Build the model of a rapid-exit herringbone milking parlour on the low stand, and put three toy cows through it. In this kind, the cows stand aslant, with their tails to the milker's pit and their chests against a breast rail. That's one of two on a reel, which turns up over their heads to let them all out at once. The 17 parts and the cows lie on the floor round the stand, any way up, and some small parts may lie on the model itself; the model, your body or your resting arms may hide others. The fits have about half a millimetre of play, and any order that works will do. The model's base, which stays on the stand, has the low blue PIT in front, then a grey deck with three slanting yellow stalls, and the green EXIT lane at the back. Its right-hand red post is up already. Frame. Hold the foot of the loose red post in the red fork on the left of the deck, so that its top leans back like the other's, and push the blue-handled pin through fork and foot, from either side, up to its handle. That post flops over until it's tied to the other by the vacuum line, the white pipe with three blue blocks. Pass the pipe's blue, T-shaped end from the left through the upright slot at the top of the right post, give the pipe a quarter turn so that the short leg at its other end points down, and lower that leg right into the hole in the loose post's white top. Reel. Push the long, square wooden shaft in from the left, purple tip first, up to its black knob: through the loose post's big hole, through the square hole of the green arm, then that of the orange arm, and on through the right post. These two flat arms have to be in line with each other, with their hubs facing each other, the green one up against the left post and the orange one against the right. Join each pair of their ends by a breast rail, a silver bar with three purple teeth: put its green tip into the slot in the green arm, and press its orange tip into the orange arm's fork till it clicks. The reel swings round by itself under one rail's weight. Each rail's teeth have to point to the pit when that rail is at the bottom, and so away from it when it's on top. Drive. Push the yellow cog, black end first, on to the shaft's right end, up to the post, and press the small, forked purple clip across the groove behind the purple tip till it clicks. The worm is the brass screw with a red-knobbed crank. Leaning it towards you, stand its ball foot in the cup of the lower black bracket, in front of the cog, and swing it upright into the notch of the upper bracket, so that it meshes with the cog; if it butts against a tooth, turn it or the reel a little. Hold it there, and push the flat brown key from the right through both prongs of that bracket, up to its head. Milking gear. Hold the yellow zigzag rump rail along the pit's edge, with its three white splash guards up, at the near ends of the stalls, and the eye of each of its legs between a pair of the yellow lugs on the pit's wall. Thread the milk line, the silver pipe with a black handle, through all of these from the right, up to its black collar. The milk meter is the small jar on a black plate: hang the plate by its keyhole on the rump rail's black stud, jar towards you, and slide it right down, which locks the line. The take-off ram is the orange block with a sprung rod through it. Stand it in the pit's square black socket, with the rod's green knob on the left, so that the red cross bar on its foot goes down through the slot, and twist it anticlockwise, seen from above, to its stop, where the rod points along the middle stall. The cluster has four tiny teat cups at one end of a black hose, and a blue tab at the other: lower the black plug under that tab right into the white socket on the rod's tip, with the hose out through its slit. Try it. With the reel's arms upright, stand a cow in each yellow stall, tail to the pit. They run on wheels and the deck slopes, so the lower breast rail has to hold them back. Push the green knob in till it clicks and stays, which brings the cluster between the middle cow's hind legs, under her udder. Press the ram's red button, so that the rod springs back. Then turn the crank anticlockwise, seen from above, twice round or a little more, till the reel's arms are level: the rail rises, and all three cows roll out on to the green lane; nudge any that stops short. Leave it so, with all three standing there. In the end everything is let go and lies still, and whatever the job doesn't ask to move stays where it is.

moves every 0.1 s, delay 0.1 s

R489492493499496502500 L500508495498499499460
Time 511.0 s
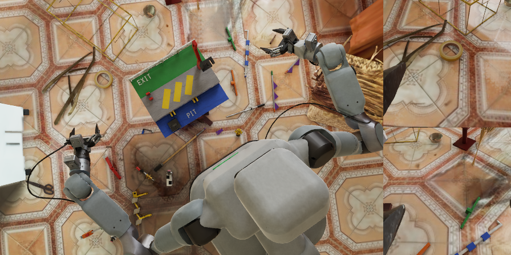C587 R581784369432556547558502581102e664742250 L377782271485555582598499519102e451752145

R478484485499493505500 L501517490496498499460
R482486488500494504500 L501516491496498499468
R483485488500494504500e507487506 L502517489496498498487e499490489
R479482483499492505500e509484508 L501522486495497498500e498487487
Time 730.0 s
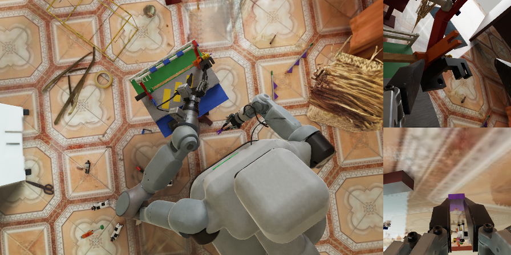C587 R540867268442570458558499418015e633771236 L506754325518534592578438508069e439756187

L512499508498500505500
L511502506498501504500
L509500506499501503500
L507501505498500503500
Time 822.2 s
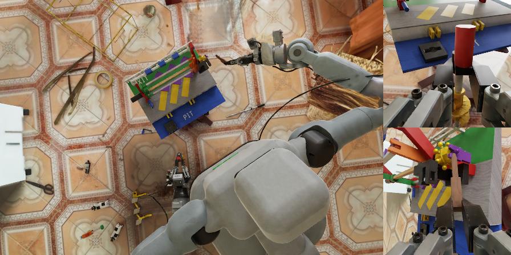C587 R533767335415553502550577539009e668704285 L484780239495535594599488510015e432690138

R499499502 L518485527509504505490
L518486530510504505490
L516486531510504505490
Re500493502 L516488532510504506490
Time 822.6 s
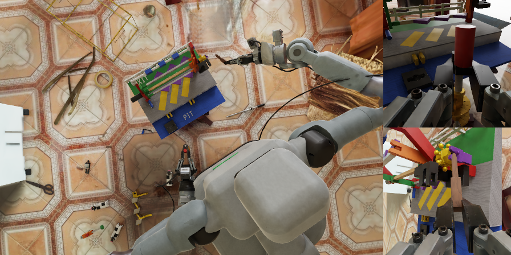C587 R532766335415553502550577539009e668704285 L491775250497523597600494504015e429703143

Re500492502 L515488532511503506490
L514489533511503506490
L513491533510503506490
L513490534510503506490
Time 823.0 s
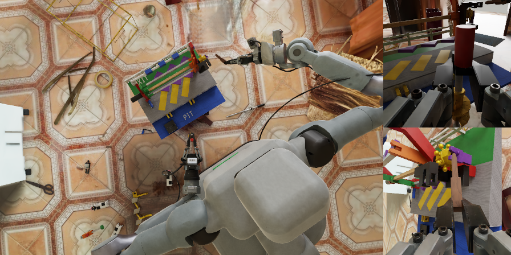C587 R532766335415553502550577539009e668702286 L497771262501509600600501499015e427719151

L513491534510503505490
L512491534510502505490e506532519
L511492534510502506490e507531518
L511493534510502506490
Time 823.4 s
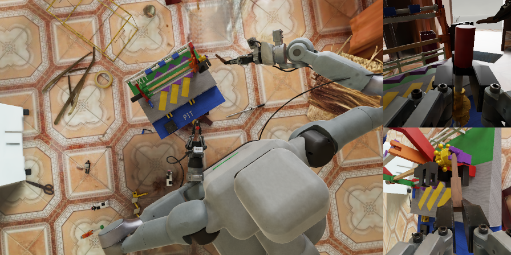C587 R532766335415553502550577539009e668702286 L503767276504496600600509496015e428732160

L511494534510502506490
Re500493501 L511493535510503506490
Re500493501 L511494535510503506490
L510494536510502506490
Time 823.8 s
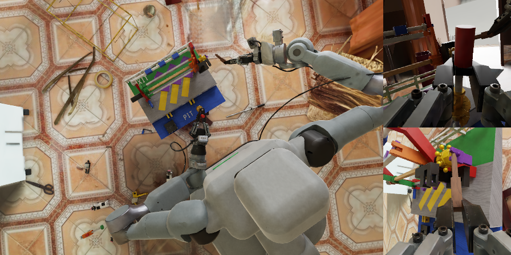C587 R532766336415553502550578539009e668701286 L508765290509483598598516494015e431743170

L510495535509502506490e512522523
L509495535509502506490e513521522
L508496535509501505490
L509496536510501505490
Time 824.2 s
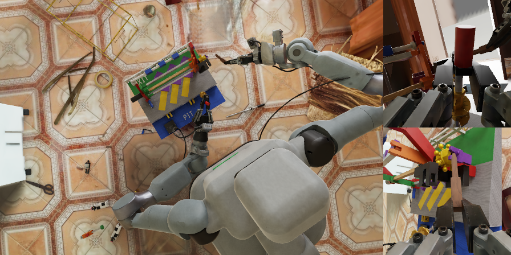C587 R532766335415553502550577539009e668701286 L513763303513472595597524494015e436751180

L508496535510502506490
L503498522506501504490
L502498519504500503490
L505497520505501503490
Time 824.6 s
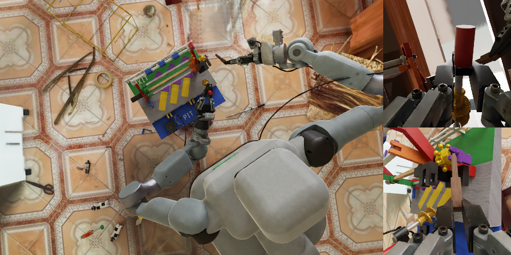C587 R532766335415553502550577539009e668700286 L516762314517463591595530495015e440756191

L505495520506501503490
L502497516504501503490e508507509
L502497513503501502490e507506506
Re500494501 L501498511503500501490
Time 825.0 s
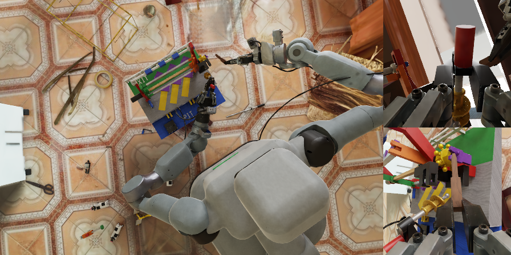C587 R532766335415553502550577539009e668700286 L518761321520458589594534495015e442759196

Re500494501 L503498510503500502490
L502497509503500502490
L500496509
L501497509502500501490
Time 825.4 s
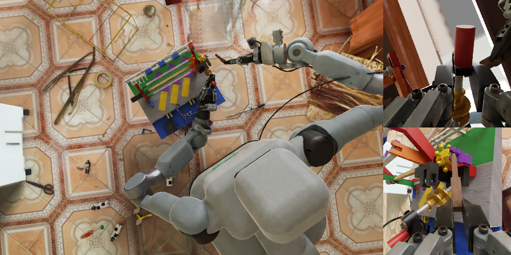C587 R532766336415553502550577539009e668699287 L519762324521456587593535495015e444760198

L501497508
L501496505
L500496502
L500497502
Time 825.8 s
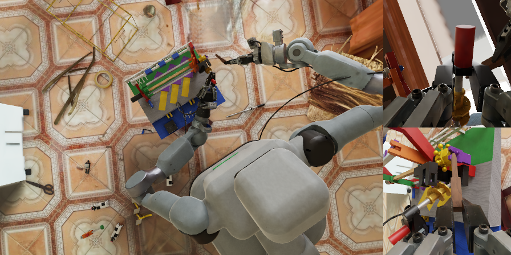C587 R532766335415553502550577539010e668699287 L520761326521455587593536496015e445761200

L500497502
L500497502
L500498501
hold
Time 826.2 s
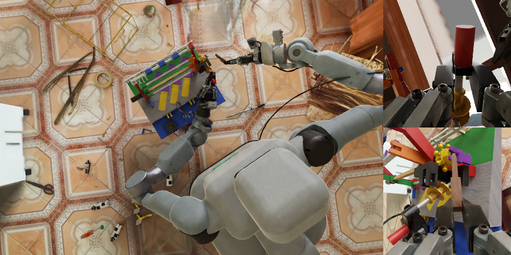C587 R532766335415553502550577539010e668699287 L520761326521455587593536496015e445761200

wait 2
L499501503500501499490
L499503506498502497490
L499504505498501498490
L498503503498500499490
L498505504497500498490
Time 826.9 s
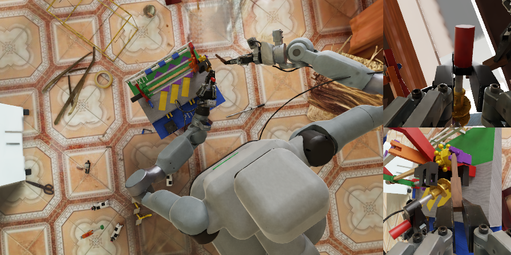C587 R532766335415553502550577539010e668699287 L519761328521456587594534494015e445761201

L499504502497501498490
L500503501
L499503501498500499490
L498504501
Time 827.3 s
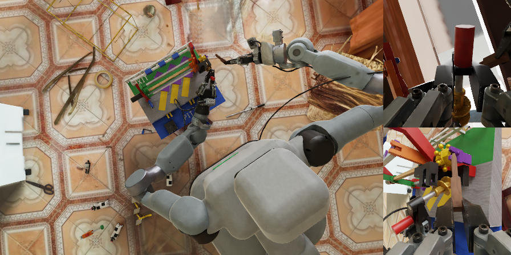C587 R532766336415553502550577539010e668699287 L519763329521458588595531492015e445760201

L500503500
L500504499
L500504499
L500504499
L500504499
L500503499
L500503499
L500503499
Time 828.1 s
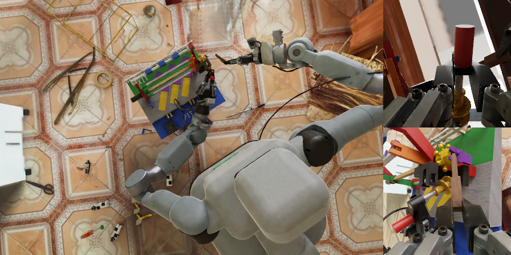C587 R532766336415553502550577539010e668699287 L519763329520459589595530492015e445760201

L500502500
hold
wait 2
L498497504495499497508
L496495508490498494500
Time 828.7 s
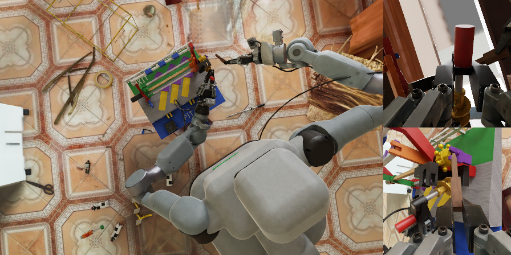C587 R532766336415553502550577539010e668699287 L518764330520461590595529492015e444760201

L496495508488499494500
L495495508488500493500
L495496507489500494500
L496496507490500494500
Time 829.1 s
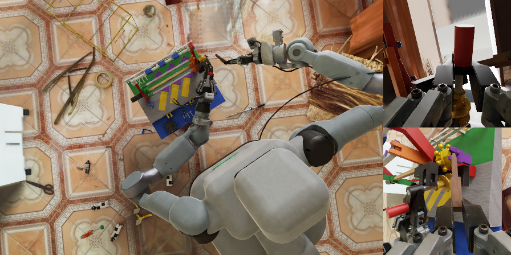C587 R532766336415553502550577539010e668699287 L516762333515475596598518489015e442757200

L496497507491500494500
L496497506491501495500
L497498503494501497500
L498498503495500497500e500501496
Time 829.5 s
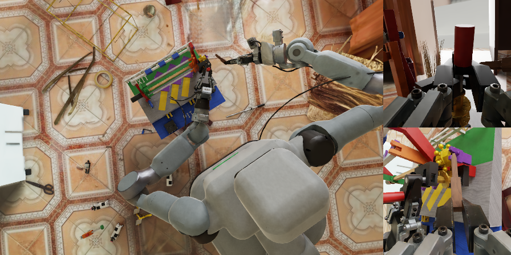C587 R532766336415553502550577539010e668699287 L515762336515487598599508487015e439755200

L497498505494500496500e501501497
L498498503496500497500
L498498503496500498500
L497499504495500497500
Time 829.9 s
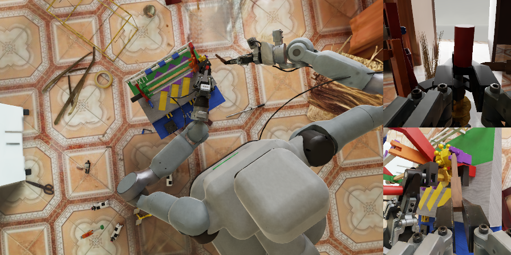C587 R532766336415553502550577539010e668699287 L514762338514494599599503486015e439755200

L498498504495500497500
L498498504496500498500
L499498502
hold
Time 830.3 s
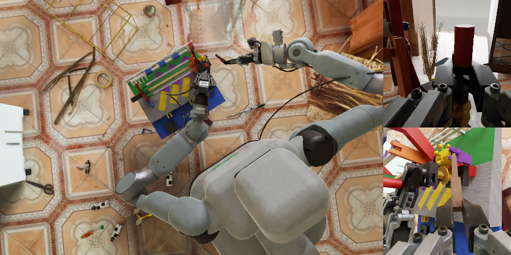C587 R532766336415553502550577539010e668699287 L513762339514500599599498486015e438754200

hold
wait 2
R500500501507499500491
R500500502513498501491
R500499500515497501491
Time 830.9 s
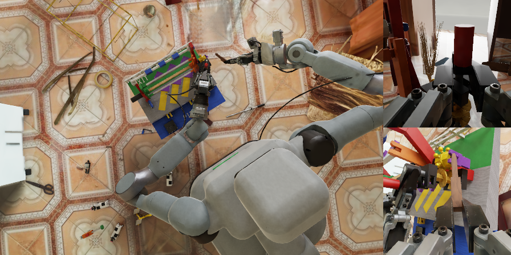C587 R532766337415553505549574546010e668699286 L513762339514500599599498486015e438754200

R500501500517496500491
R499501500518496501491
R500501499517496501491
R500502499517496500491
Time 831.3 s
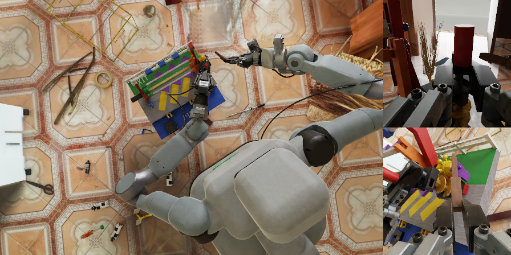C587 R532766338414549514545559567010e670701283 L513762339514500599599498486015e438754200

R499501500518496500491
R499502499517496500491
R499502500517496500491
R499502500517496499491
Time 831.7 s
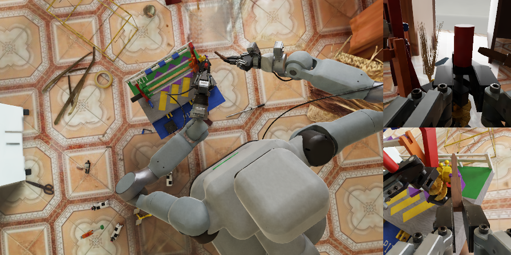C587 R532766339413544522541538583010e670701281 L513762339514500599599498486015e438754200

R499503500517496499491
R498503501518496498491
R498504500517496497491
R497502500517495498491
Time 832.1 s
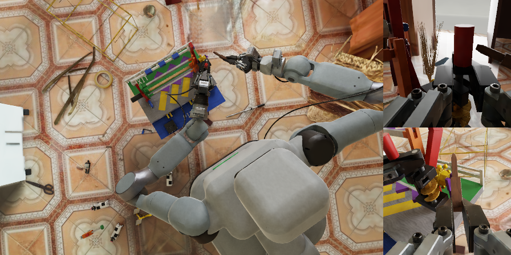C587 R531767340413539528536512593010e670700282 L513762339514500599599498486015e438754200

R498503501518495498491
R500503502518496498491
R500503502517497497491
R500503503517497497491
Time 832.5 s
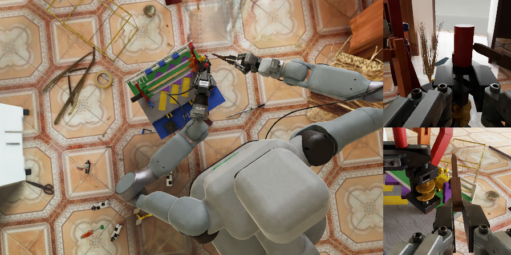C587 R530767341411533532529485595010e669699284 L513762339514500599599498486015e438754200

R499501502518496498491
R501501504517496498491
R502501504517496498491
R502500505518496498491
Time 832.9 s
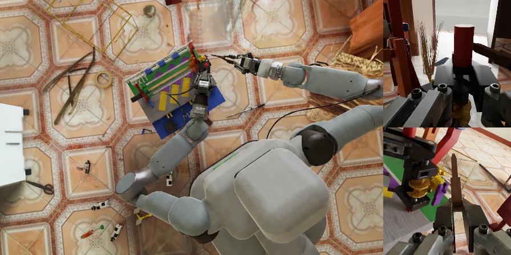C587 R529766342410526535522459588010e668698287 L513762339514500599599498486015e438754200

R502501504518496498491
R502501504518497498491
R503502504517497498491
R502503503517496498491
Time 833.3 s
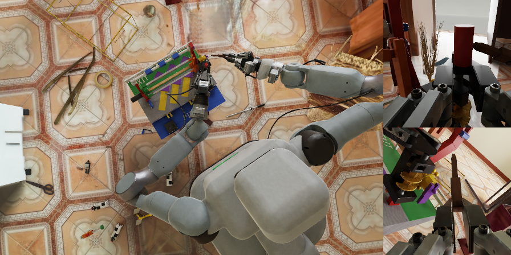C587 R530765344408519536516435574010e666697290 L513762339514500599599498486015e438754200

R502503503518496497491
R502504502518496497491
R502504503518496498491
R502506503518496498491
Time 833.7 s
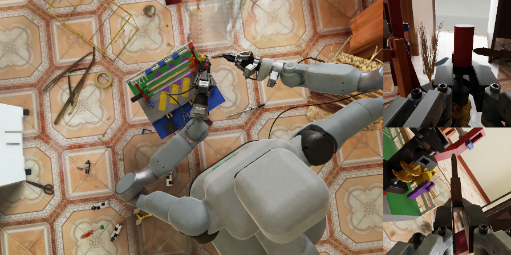C587 R530765344407512534510419557010e663695294 L513762339514500599599498486015e438754200

R502506503518497498491
R502507502517497498491
R502506502518496498491
R502507502518496497491
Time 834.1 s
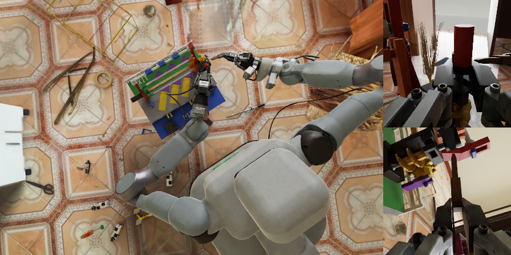C587 R529765345405505530506406533010e658694302 L513762339514500599599498486015e438754200

R502507502518496497491e482494519
R502506501516496498491e482494518
R501504502514497498491
R502503502508499499491
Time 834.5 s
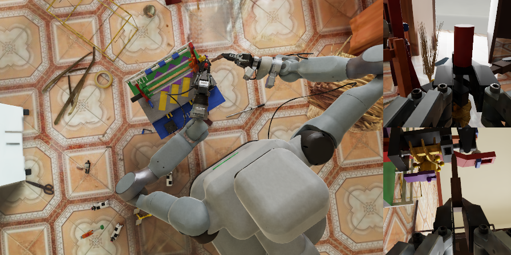C587 R529767345403500524501400506010e651692309 L513762339514500599599498486015e438754200

R502503501
hold
hold
hold
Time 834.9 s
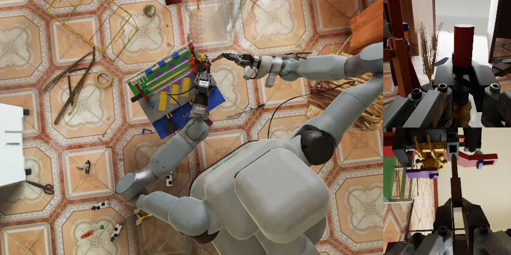C587 R530768345403500524501400501010e650692310 L513762339514500599599498486015e438754200

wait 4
R498500498
R496501497
R497500497
R499499498
hold
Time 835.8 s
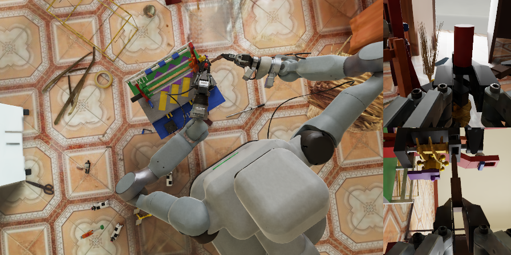C587 R529768345403500524500400501010e649692311 L513762339514500599599498486015e438754200

hold
hold
R499498499499499500491
hold
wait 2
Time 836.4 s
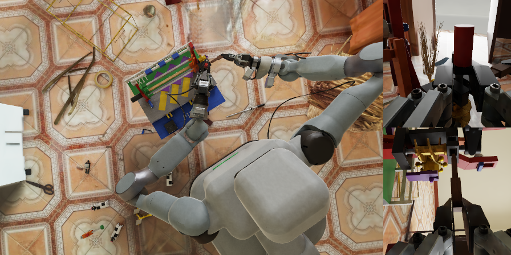C587 R529768345403500523500400502010e650692311 L513762339514500599599498486015e438754200

hold
R499500499
R499501499
R497500498
R496500497
R495501497
